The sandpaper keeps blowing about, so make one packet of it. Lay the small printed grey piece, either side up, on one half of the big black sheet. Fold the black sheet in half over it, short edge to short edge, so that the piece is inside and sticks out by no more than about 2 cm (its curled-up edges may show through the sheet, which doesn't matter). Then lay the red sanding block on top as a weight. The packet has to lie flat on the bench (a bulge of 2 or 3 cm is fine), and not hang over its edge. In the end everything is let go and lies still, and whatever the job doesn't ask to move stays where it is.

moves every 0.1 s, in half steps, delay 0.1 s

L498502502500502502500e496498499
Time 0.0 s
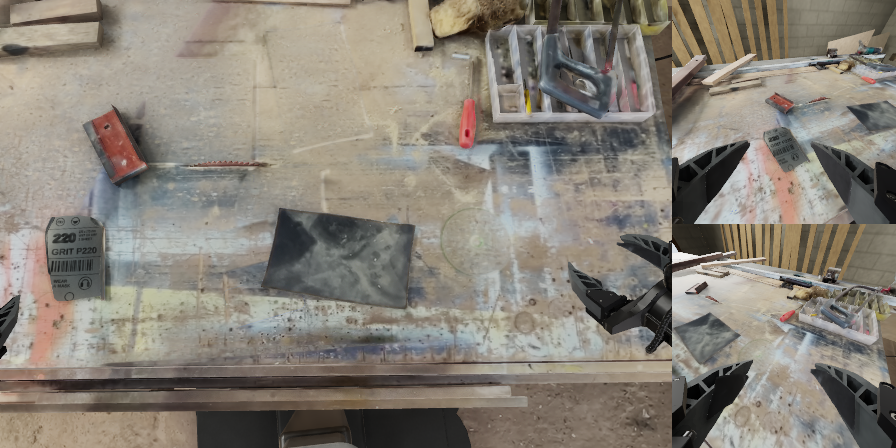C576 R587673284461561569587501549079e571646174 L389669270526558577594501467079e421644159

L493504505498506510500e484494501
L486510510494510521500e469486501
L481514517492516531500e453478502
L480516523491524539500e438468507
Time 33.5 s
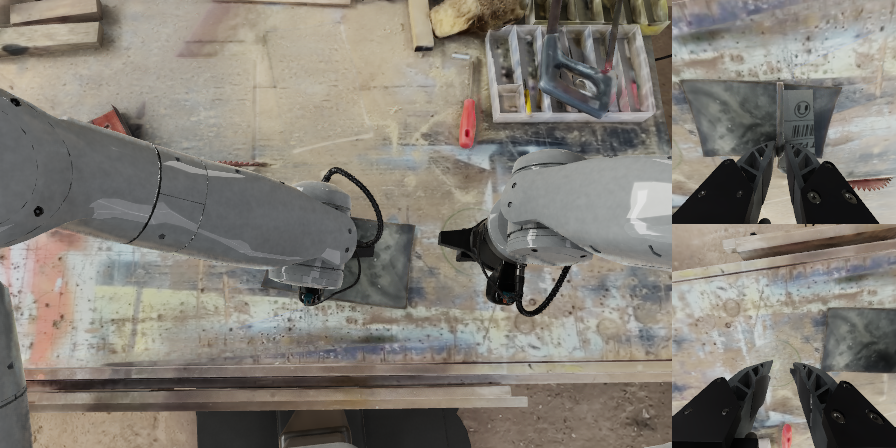C576 R551688285500600500401500513028e586557259 L496700290503599517401501513009e439577276

L501524504
L501522504
L504520501
L504518501e531498499
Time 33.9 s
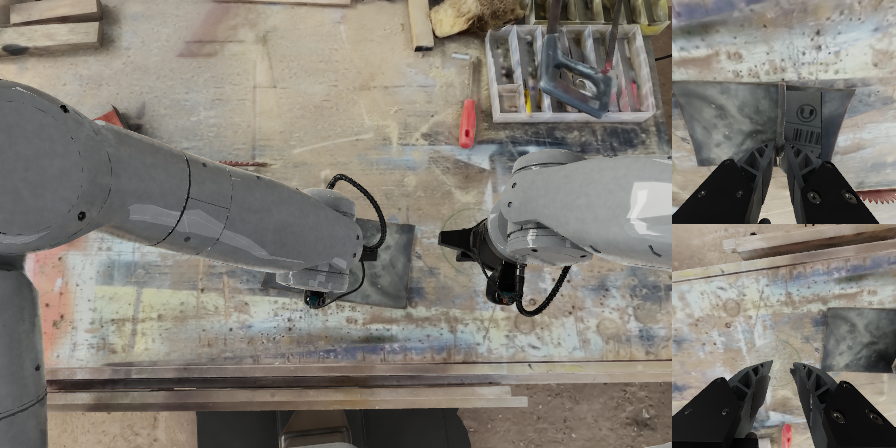C576 R551688285500600500401500513028e586557259 L497705290502599517401500513009e445578276

L504518501e535494498
L497510506
L495504505502498500520
L497502504502498500520
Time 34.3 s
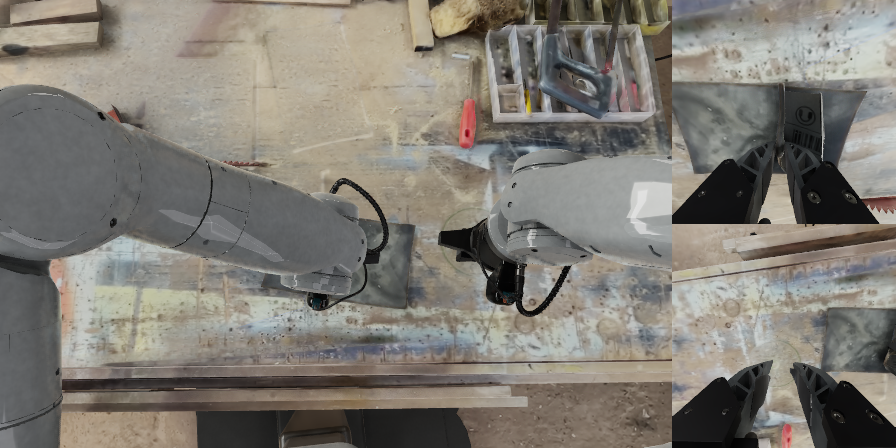C576 R551688285500600500401500513028e586557259 L497706290502598517401500513012e448578276

L498502502500500500516
hold
hold
hold
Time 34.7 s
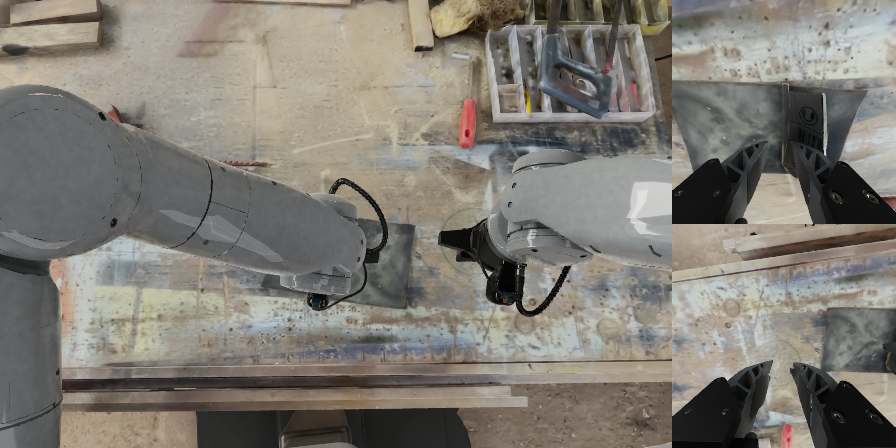C576 R551688285500600500401500513028e586557259 L497706290502598517401500513028e448578276

hold
L504488501500500500540
L508478499500500500540
L514470499500500500538e514470490
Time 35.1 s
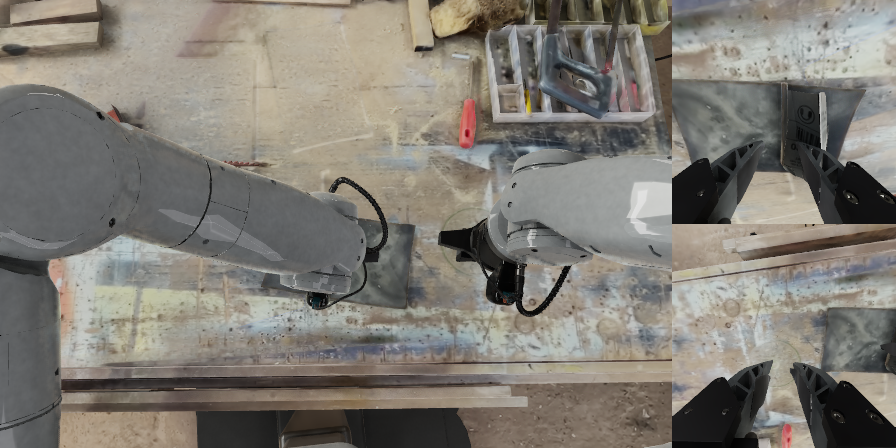C576 R551688285500600500401500513028e586557259 L498705290502598518401500513060e448577276

L515470497500500500519e516470491
L511476498502502500508
L505488497
L503496496
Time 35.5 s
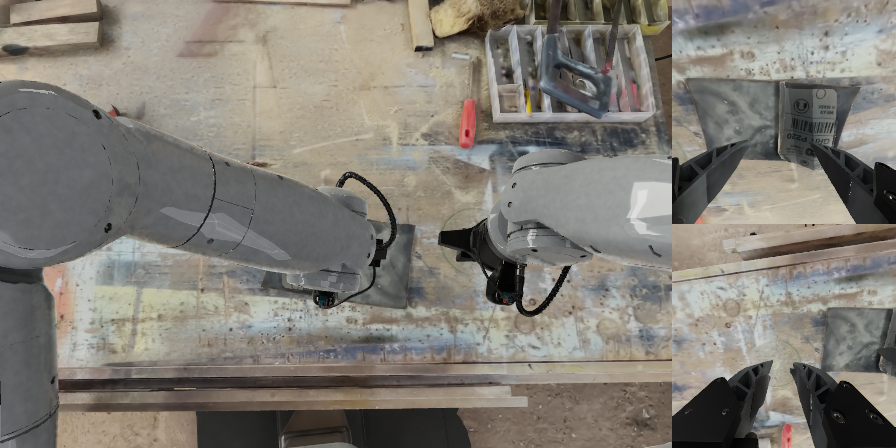C576 R551688285500600500401500513028e586557259 L499700290502598518401500513078e449573275

hold
hold
hold
hold
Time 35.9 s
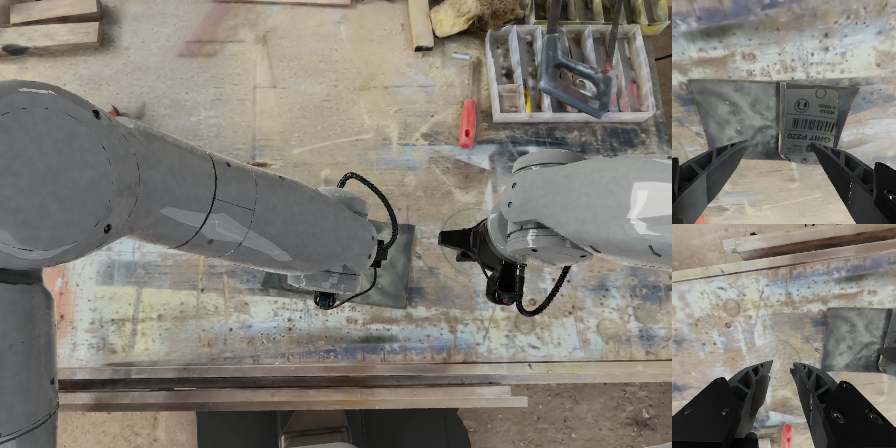C576 R551688285500600500401500513028e586557259 L499700290502598518401500513078e448573275

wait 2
L498500510498498500500e494504501
L491494541496492497500e473508505
L475488585495482493500e446518507
L447484625496472491500e422526506
L407482646496466491500e404534503
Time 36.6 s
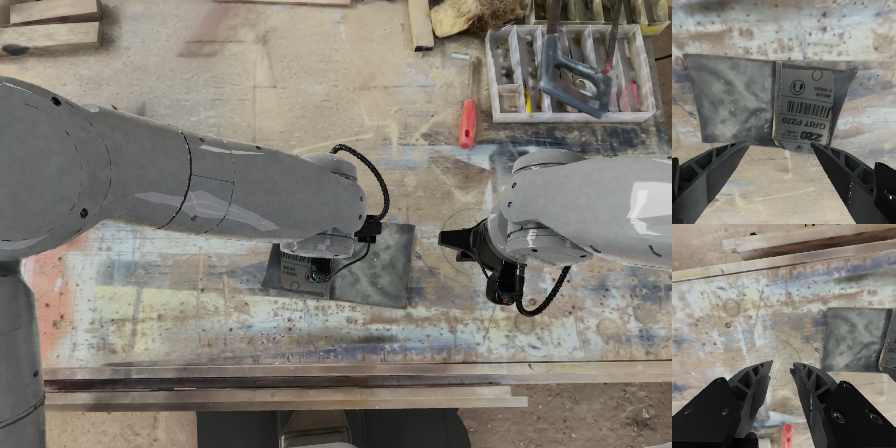C576 R551688285500600500401500513028e586557259 L494698303504599514400503503078e439576275

L359484653493460493500e391542495
L308490642491456496500e387546486
L267498619490456498500e389550474
L244504580489458502500e395548465
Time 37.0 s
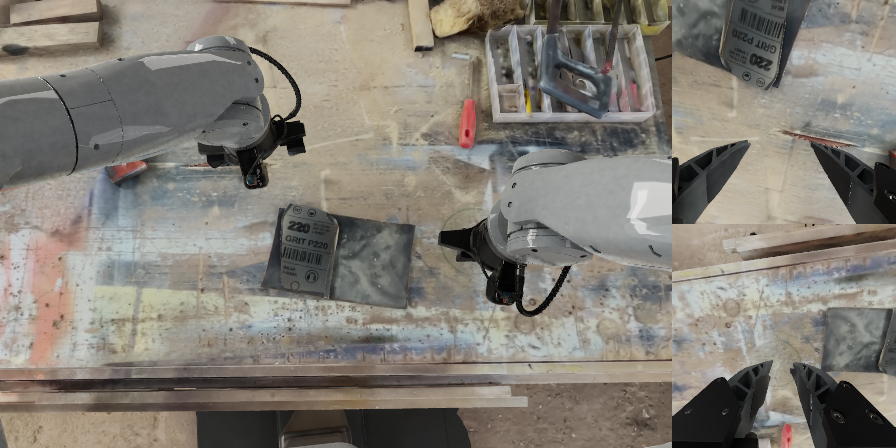C576 R551688285500600500401500513028e586557259 L453696332503600507404505472078e417585272

L241508539489460504500e407544461
L265510507489464504500e424536460
L311508489491472504500e443526465
L383506485495482503500e465516478
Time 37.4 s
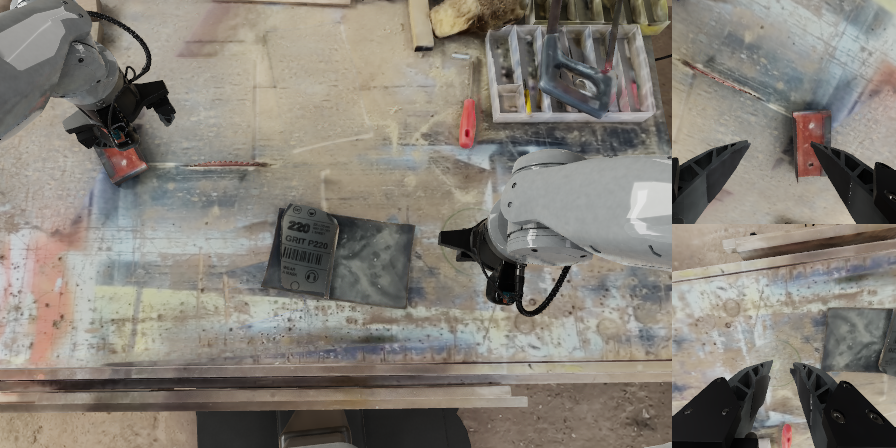C576 R551688285500600500401500513028e586557259 L411697334500600501412500452078e404591266

L453502492498492502500e486506489
L489502496
hold
hold
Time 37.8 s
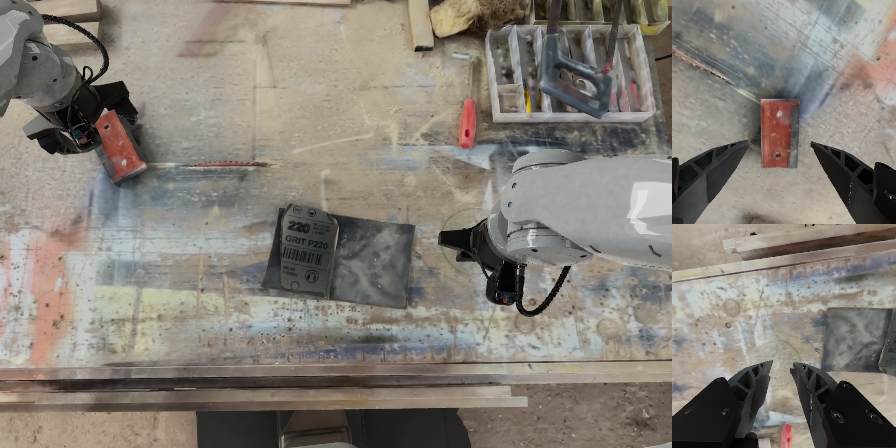C576 R551688285500600500401500513028e586557259 L408697333499600500413499450078e401592264

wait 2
R496504499e502506502
R484514499500498500500e504520513
R470526499500494500500e504538525
R454536498498492500500e506556534
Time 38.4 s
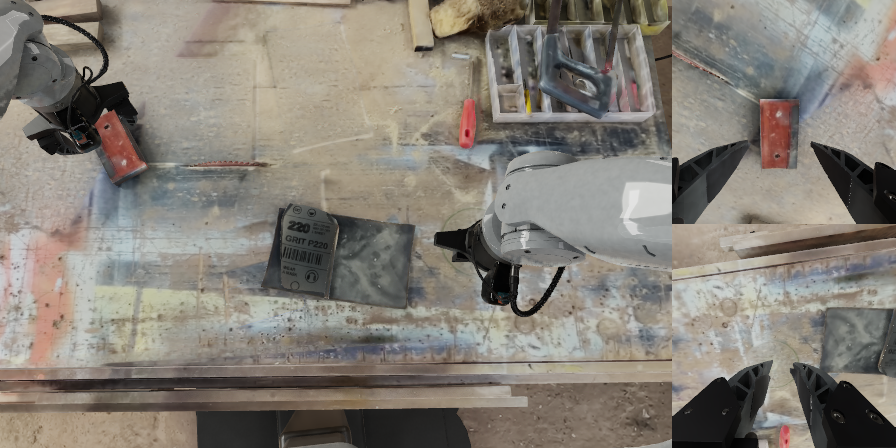C576 R548691286501600500401501511028e587563262 L407697333499600500413499450078e401592264

R444542496498492500500e508572536
R436544495e508582534
R439542491e510586526
R443538490499504504500e511586518
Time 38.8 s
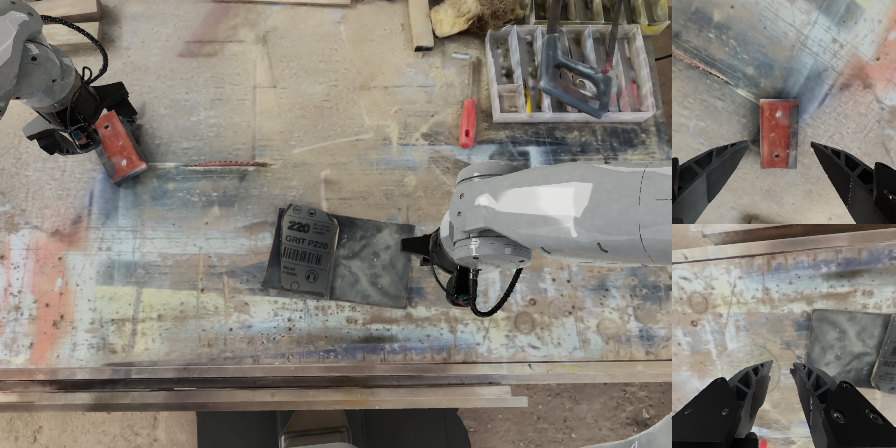C576 R538698286502600500400502508028e588575267 L407697333499600500413499450078e401592264

R453532492499508504500e512580510
R465526492498508502500e511568504
R477520494498508502500e508554499
R487514494500506502500e506534499
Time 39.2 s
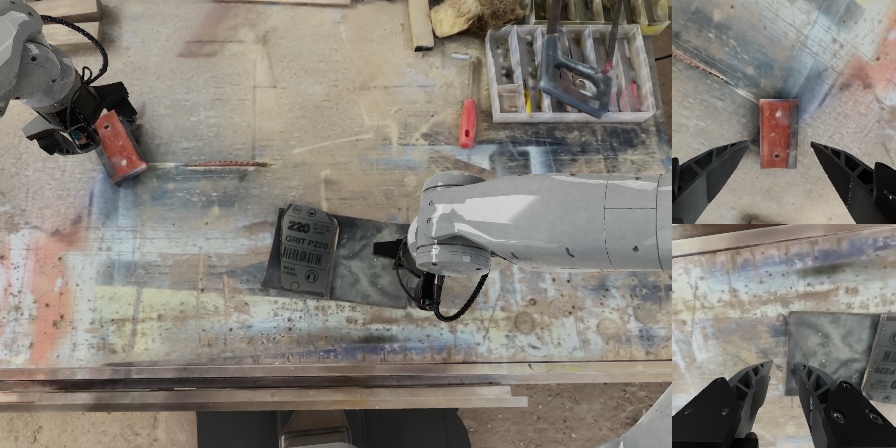C576 R530703285500600500401500514028e590588269 L407697333499600500413499450078e401592264

R494506497e502514498
hold
hold
hold
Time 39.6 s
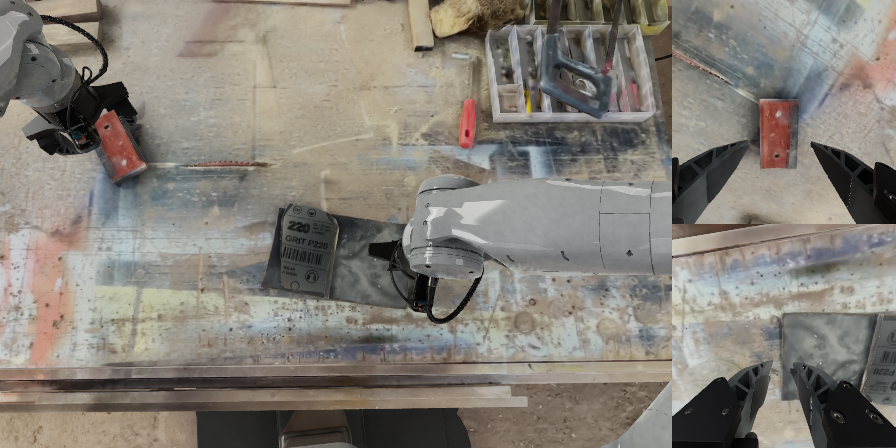C576 R530703284500600500401500514028e590591269 L407697333499600500413499450078e401592264

hold
R500510500
R500520502
R499524504500498500500
R502522502
R502514500
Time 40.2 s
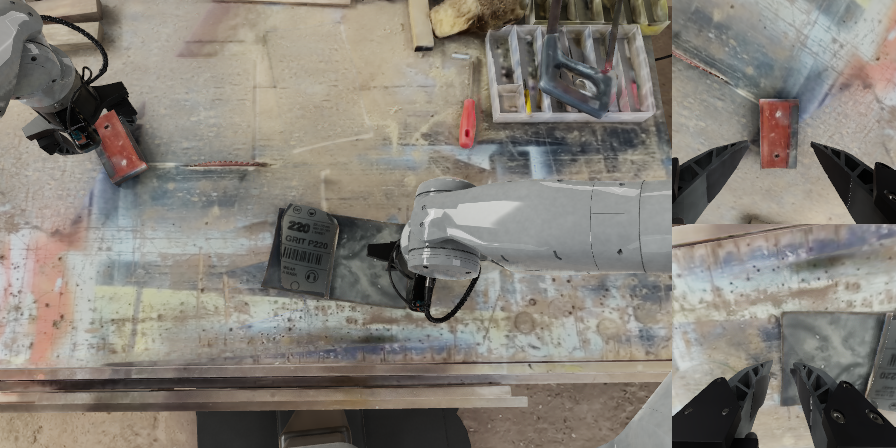C576 R530707285500600501401500514028e589592270 L407697333499600500413499450078e401592264

R502512500
R500512500
R500508500500498500471
R500504500500498500471
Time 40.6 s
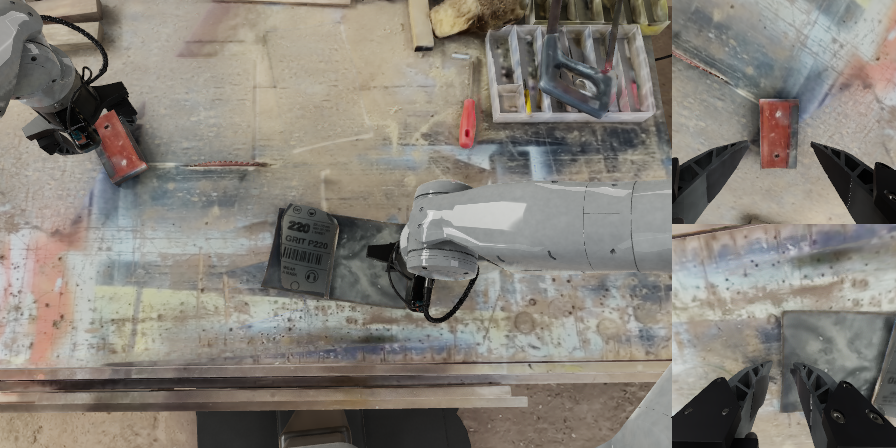C576 R529709285499600501401499513012e588593270 L407697333499600500413499450078e401592264

R504502499498500498484
R502502498498500500492
R502502498500500500492
R502502498500500500492
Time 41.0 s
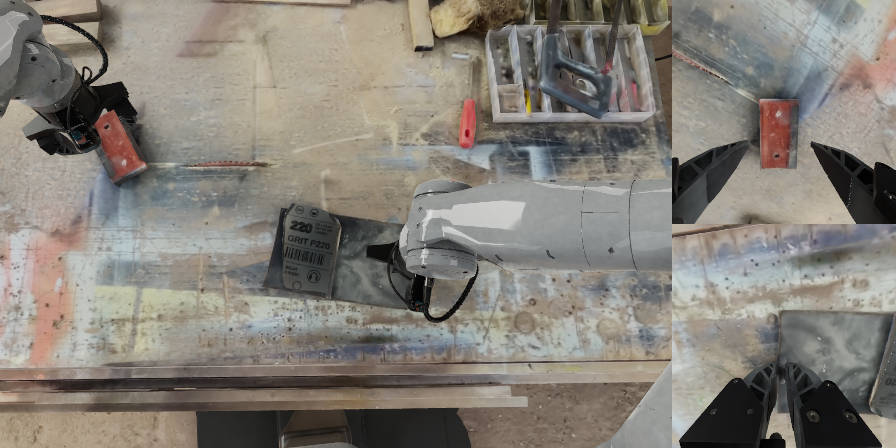C576 R530709285500600500401500513008e588593270 L407697333499600500413499450078e401592264

R500490500
R500478500
R498468502
R493464503
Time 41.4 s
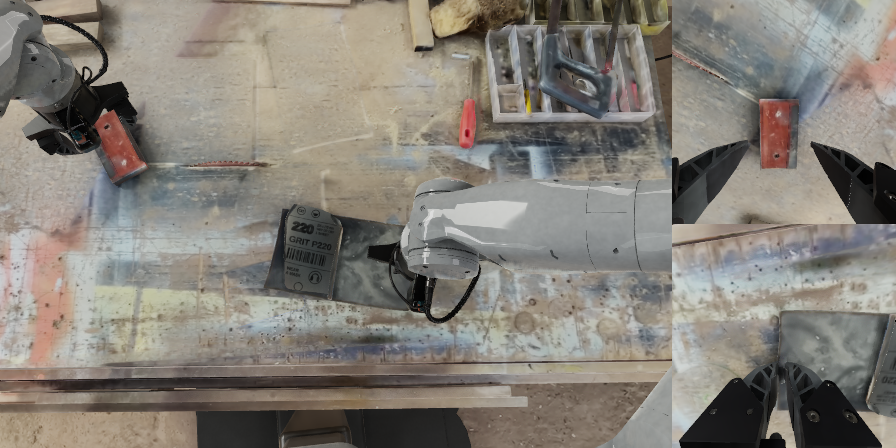C576 R530705284500600499401500513008e589591270 L407697333499600500413499450078e401592264

R493470505
R495484505
R497492504
R498496502
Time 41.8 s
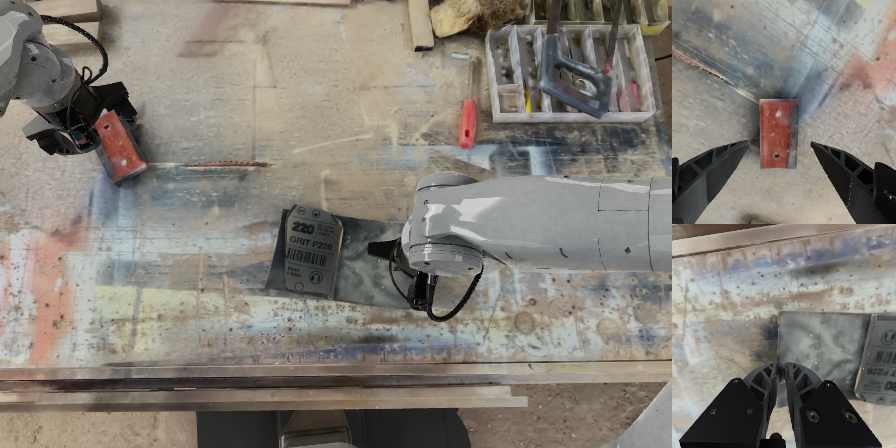C576 R530703285500600500401500513008e590590269 L407697333499600500413499450078e401592264

R498496502
R498496502
R498496502
R498498502
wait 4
R494488501
R489478502
R485472503
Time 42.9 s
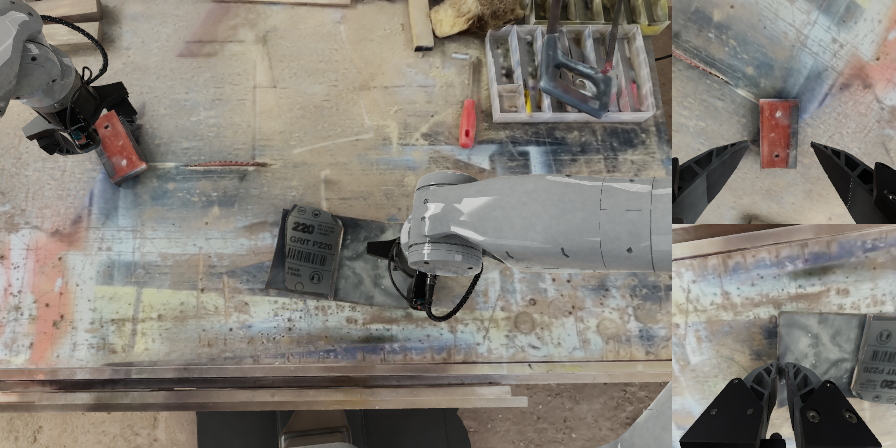C576 R528700285500600500401500513008e590589269 L407697333499600500413499450078e401592264

R485472503
R485472503
R485474503
R485474503
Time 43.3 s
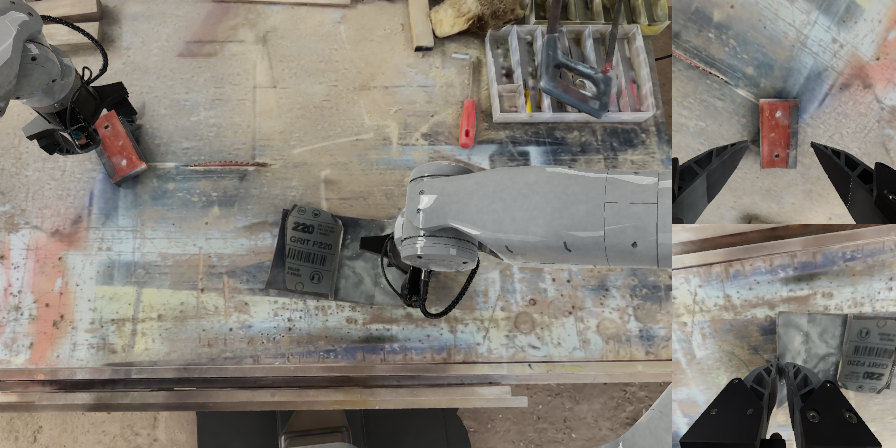C576 R526695285500600500401500513008e589587269 L407697333499600500413499450078e401592264

R489482502
R487484504
R483484503
R477480504
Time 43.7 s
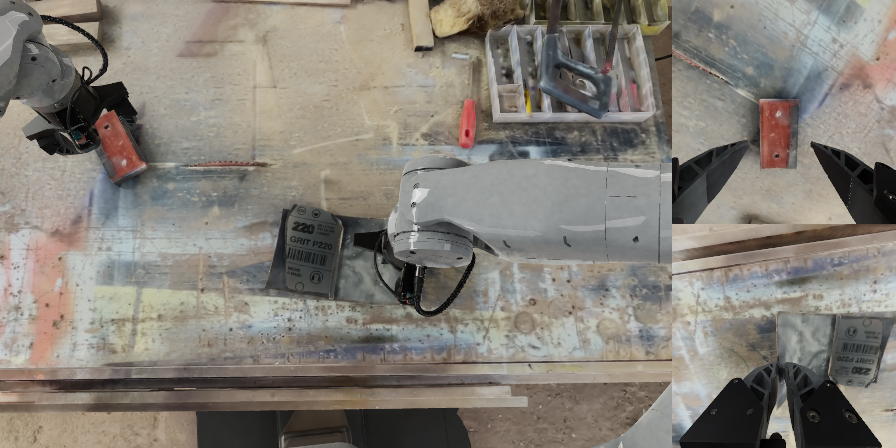C576 R523691286500600500401500513008e588585270 L407697333499600500413499450078e401592264

R477480504
R477480506
R477480506
R479480506
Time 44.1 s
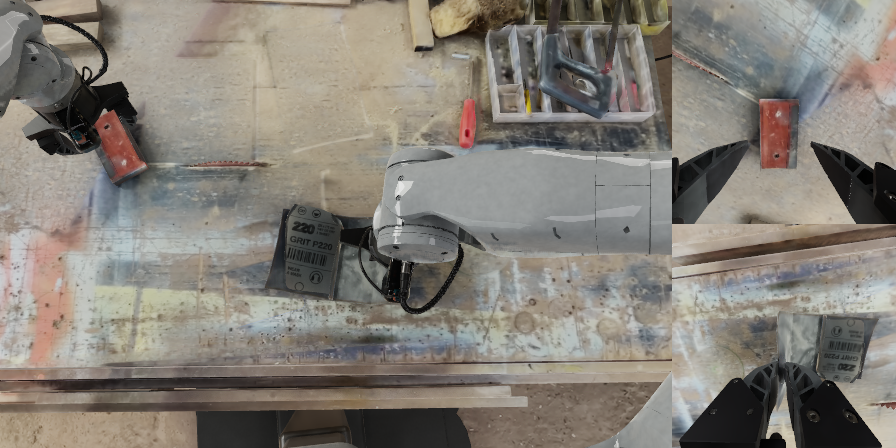C576 R518687286500600500401500513008e585583272 L407697333499600500413499450078e401592264

R476484508
R472486507
R472488507
R472490507
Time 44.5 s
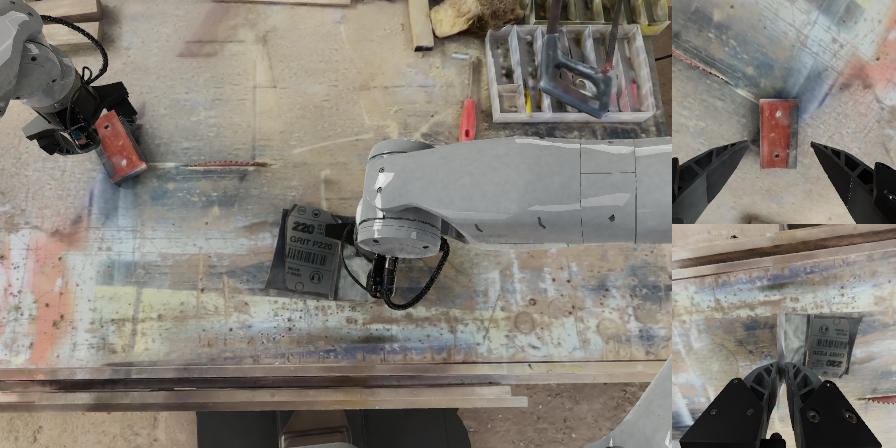C576 R513684287500600500401500513008e582582274 L407697333499600500413499450078e401592264

R472492507
R473492505
R473492505
R483494503
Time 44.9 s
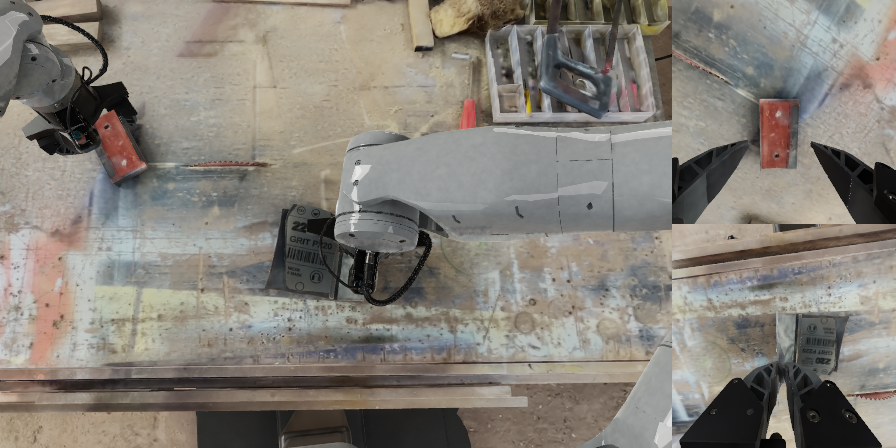C576 R507682288500600500401500513008e577582277 L407697333499600500413499450078e401592264

R481500503
R477502504
R471504505
R471504505
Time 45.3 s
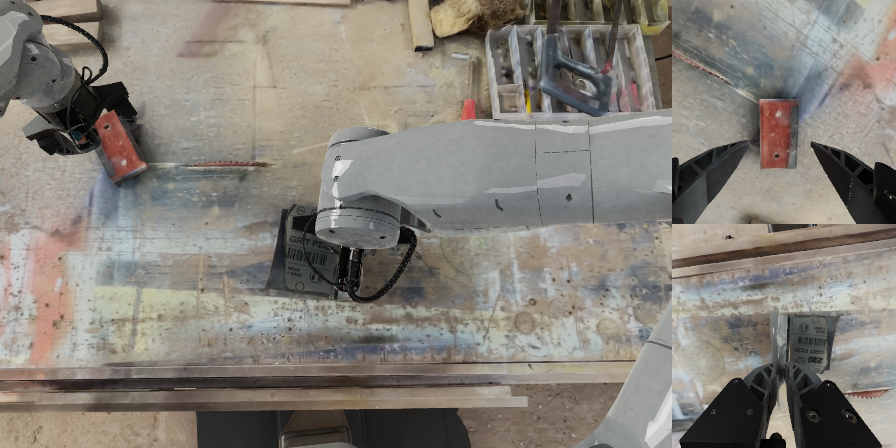C576 R503682289500600500401500513008e572582279 L407697333499600500413499450078e401592264

R469504503
R469504503
R471504503
R483502503
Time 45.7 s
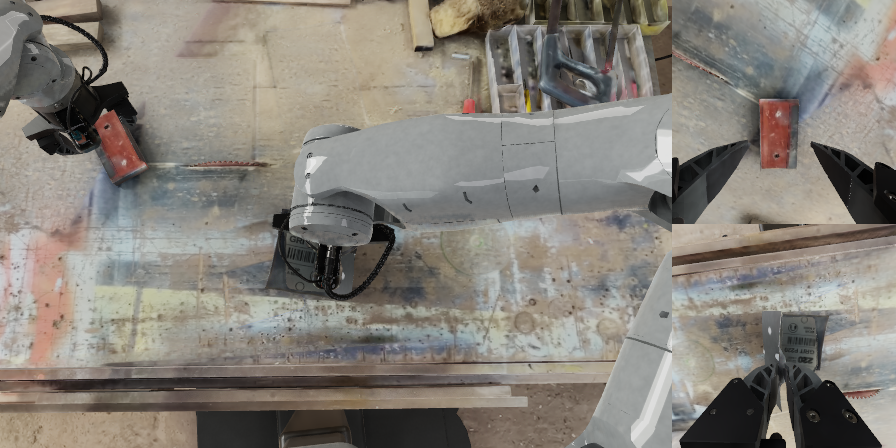C576 R497682289500600500401500513008e567583281 L407697333499600500413499450078e401592264

R483506503
R477512504
R471516503
R471516503
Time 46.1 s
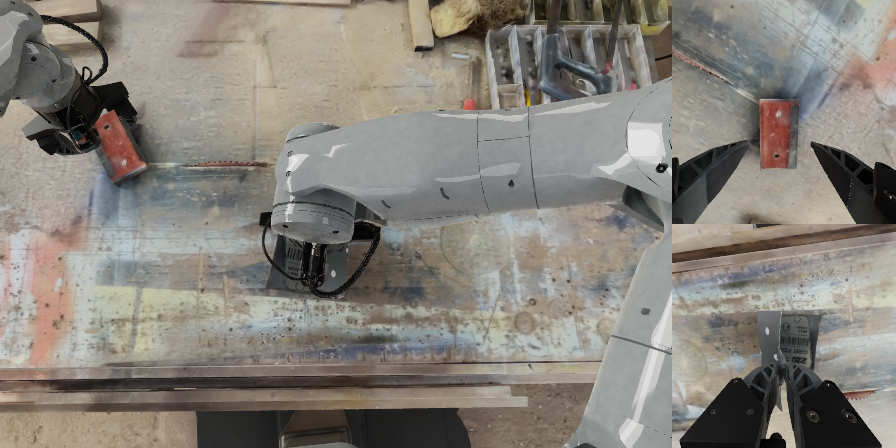C576 R493684290500600500401500513008e563584283 L407697333499600500413499450078e401592264

R473514503
R473514503
R471516503
R482510501
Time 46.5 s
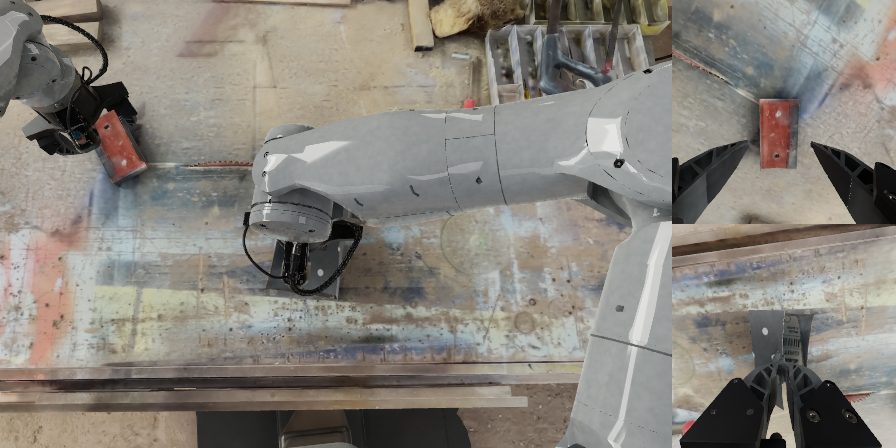C576 R488686291500600500401500513008e558586284 L407697333499600500413499450078e401592264

R486514501
R483520503
R479524502
R480526500
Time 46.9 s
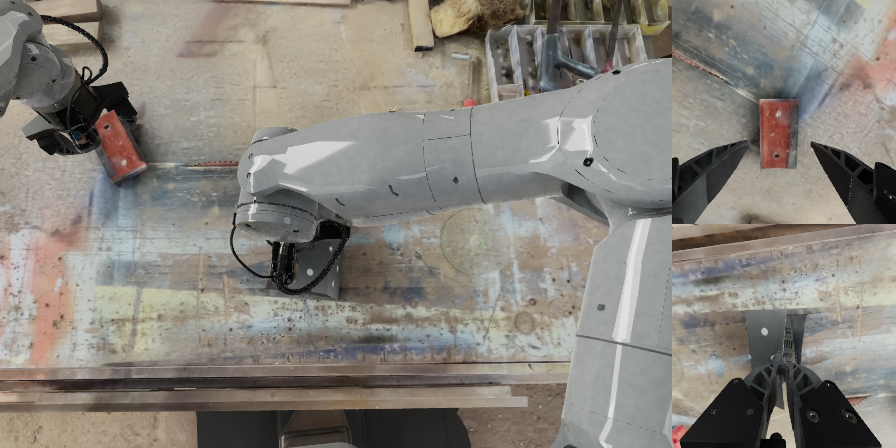C576 R484690291500600500401500513008e554589285 L407697333499600500413499450078e401592264

R479526502
R481526503
R481526503
R488518500
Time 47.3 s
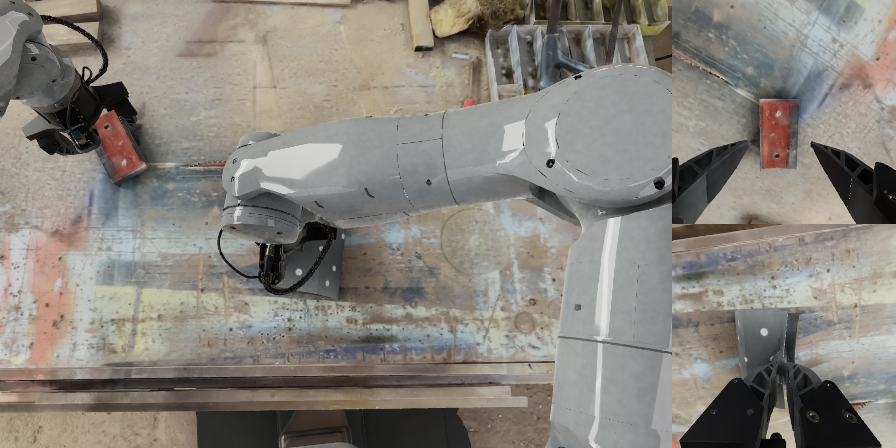C576 R480694291500600500401500513008e550592286 L407697333499600500413499450078e401592264

R492520501
R491526503
R492530501
R492530499
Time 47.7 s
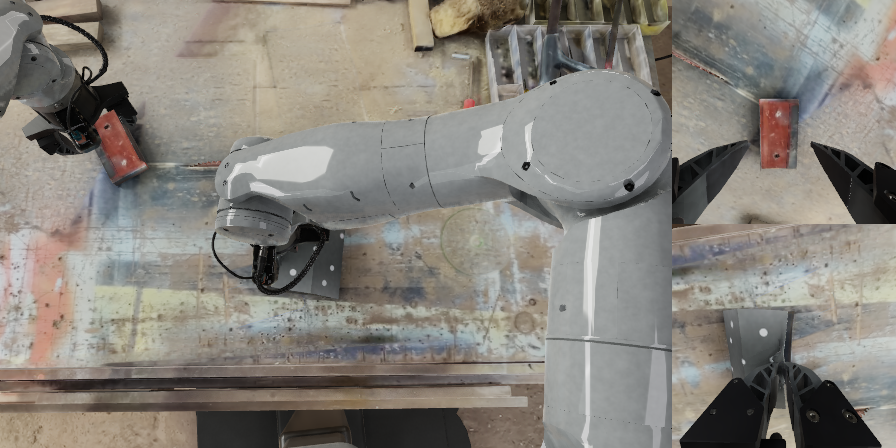C576 R478698292500600500401500513008e547595286 L407697333499600500413499450078e401592264

R492528501
R492526501
R494522501
R494520499
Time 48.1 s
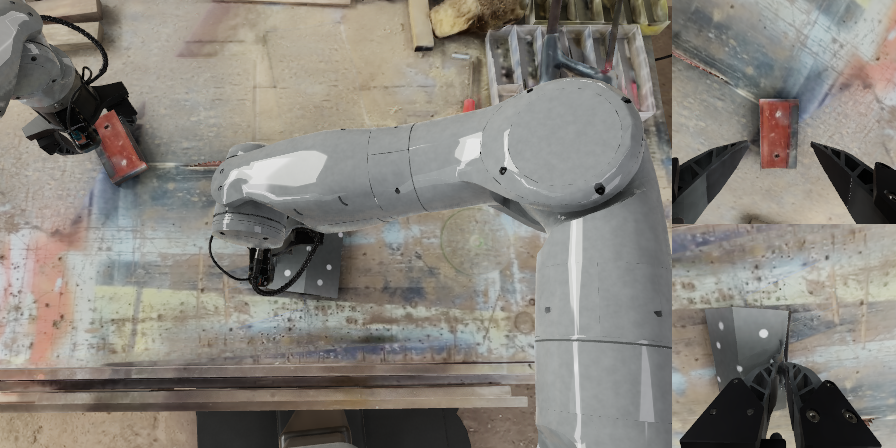C576 R477702292500600500401500513008e544597286 L407697333499600500413499450078e401592264

R494518499
R496514499
R500508500500500500523
R502504500500500500523
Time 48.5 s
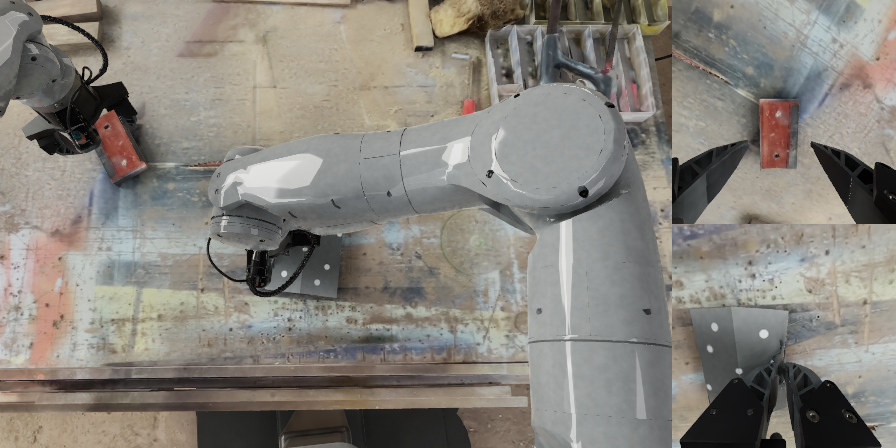C576 R476704292500600500401500513020e543598286 L407697333499600500413499450078e401592264

R502504500500500500517
R502504500
hold
hold
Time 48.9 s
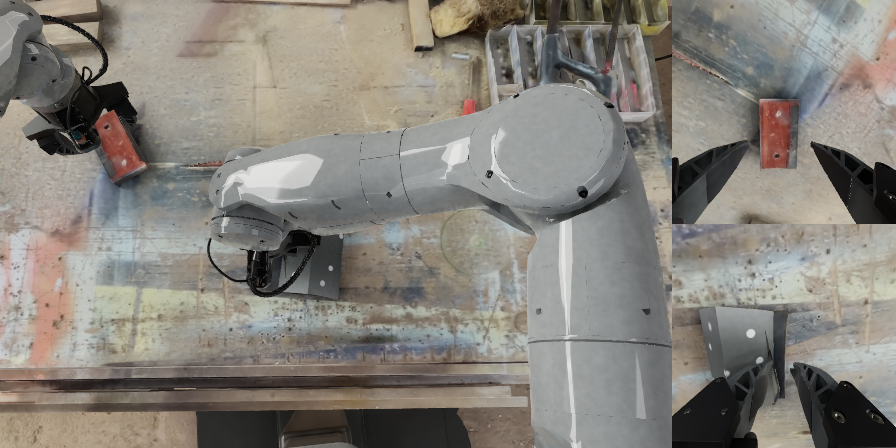C576 R476704292500600500401500513029e543599286 L407697333499600500413499450078e401592264

hold
R498490502500500500540
R496476501500500500540
R494466501500500500536
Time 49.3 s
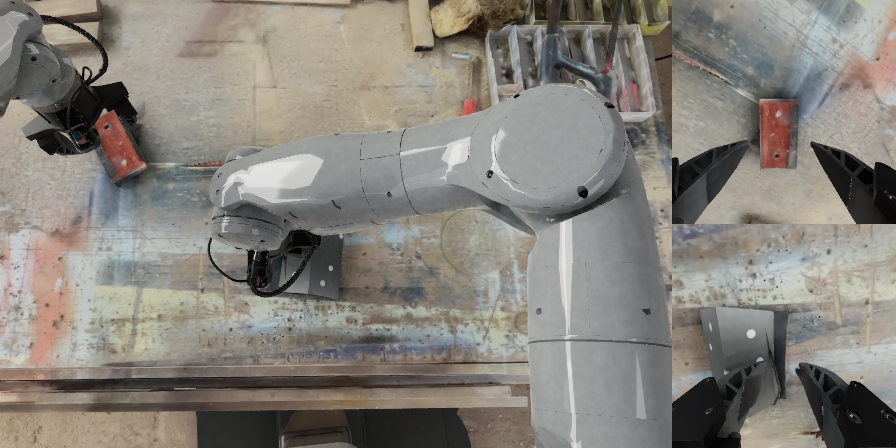C576 R476703292500600500401500513062e543598286 L407697333499600500413499450078e401592264

R492466501500500500517
R494474501500500500506
R496486501
R498494500
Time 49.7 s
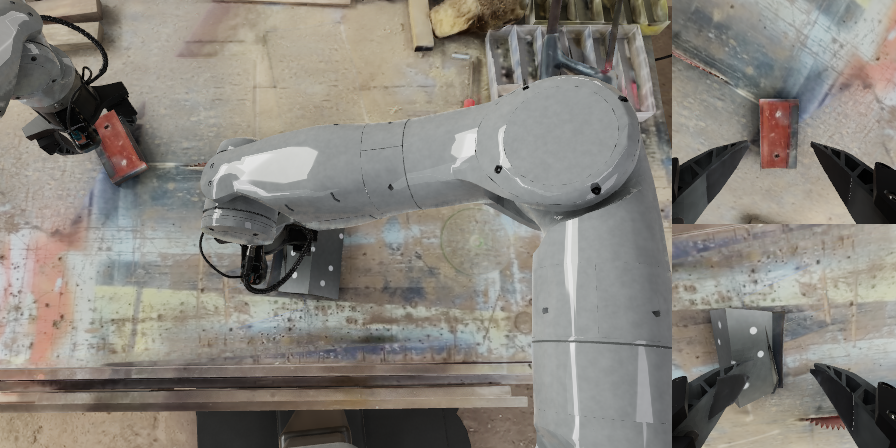C576 R475698292500600500401500513078e543596286 L407697333499600500413499450078e401592264

hold
hold
hold
hold
hold
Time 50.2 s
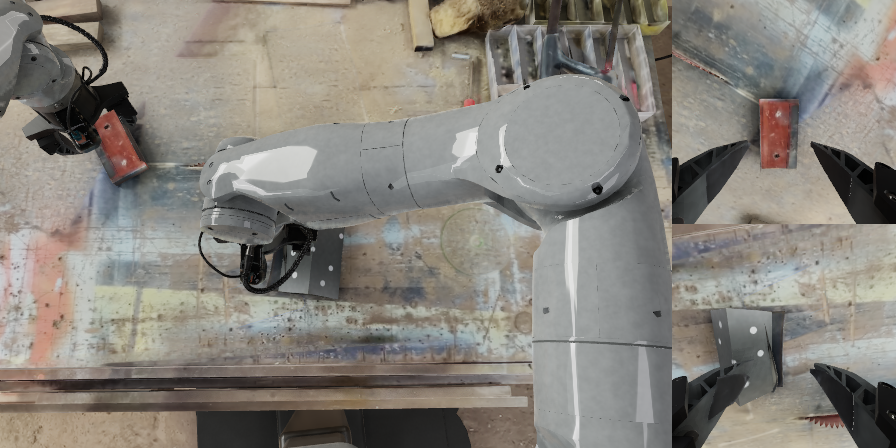C576 R475698292500600500401500513078e545595286 L407697333499600500413499450078e401592264

hold
R509498504e508496499
R536492513500500498500e529488499
R573482523501502494500e556478496
R605472529501502492500e581470490
R625464527501502492500e603462482
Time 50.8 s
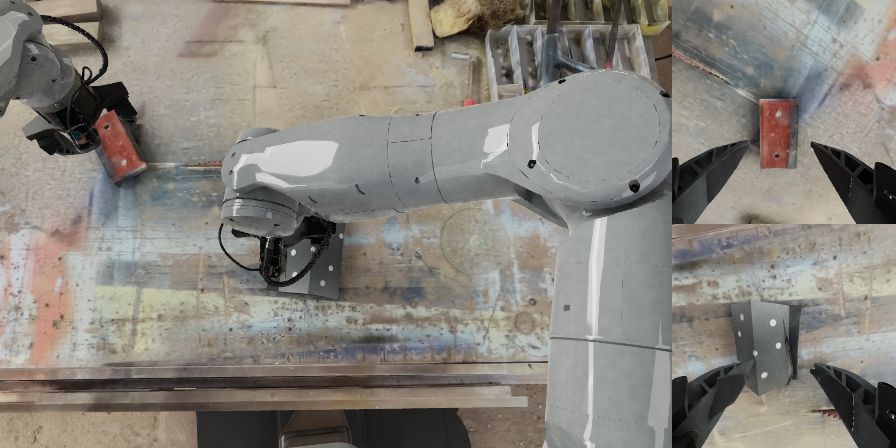C576 R487695295503600500401503513078e554591285 L407697333499600500413499450078e401592264

R639458519501502494500e617460468
R641452505501502496500e624460453
R636448490e627464437
R622448475500502500500e621472424
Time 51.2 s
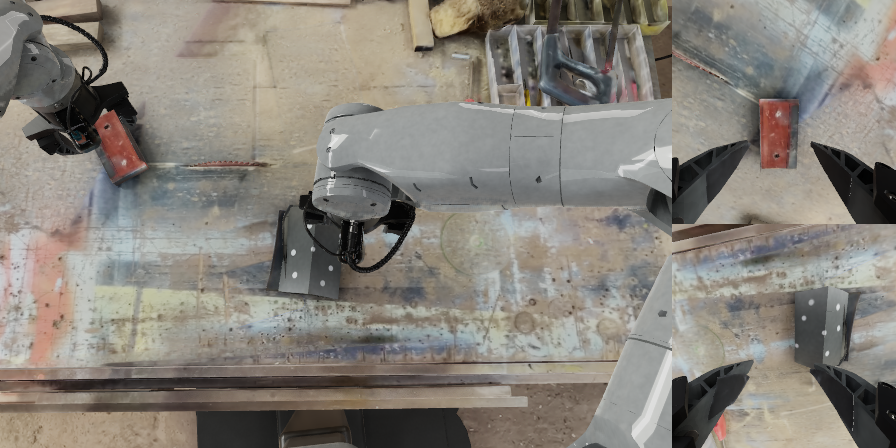C576 R518684296507600500401506513078e579584274 L407697333499600500413499450078e401592264

R604452464499502504500e611482416
R581456458499502506500e597492414
R560464458501500508500e580500417
R541472463501500508500e562506426
